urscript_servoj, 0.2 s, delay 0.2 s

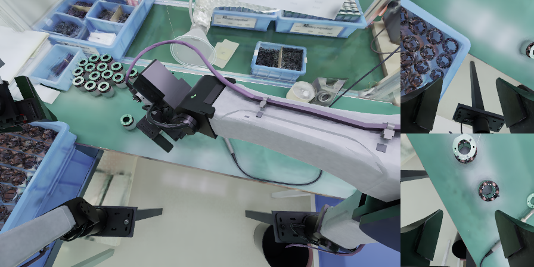R joints 58 111 91 -36 1 2, 249 92 119, 31 45 -84, 83 -56 0, 84. L joints 32 72 66 -56 6 11, 238 445 181, 46 17 -87, 34 -94 0, 84. Camera 52 1 556, 39 3 -92, 3 -100 -2
servoj([1.0205, 1.9427, 1.5899, -0.6353, 0.0243, 0.0398]) # right
rq_move(9) # right
servoj([0.5600, 1.2547, 1.1570, -0.9736, 0.1043, 0.1886]) # left
rq_move(8) # left

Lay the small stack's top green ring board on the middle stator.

servoj([1.0143, 1.8759, 1.5791, -0.6305, 0.0305, 0.0385]) # right
rq_move(8) # right
rq_move(6) # left
